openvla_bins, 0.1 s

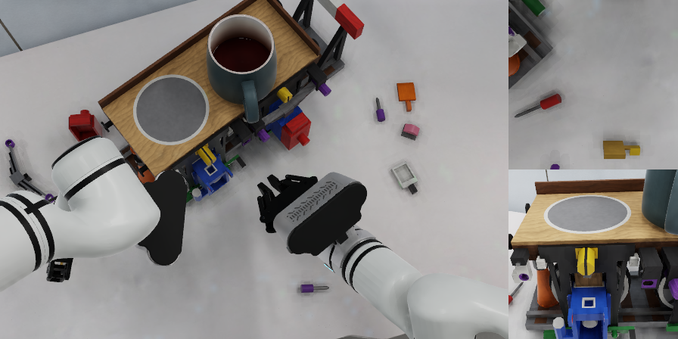R 20 22 876, -48 -39 79, 78 -60 18, 11. L -246 98 827, -38 25 89, -5 96 -29, 49. Camera 922, 0 -30 -96

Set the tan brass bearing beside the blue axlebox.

128 128 128 128 128 128 39 128 128 128 128 128 128 232
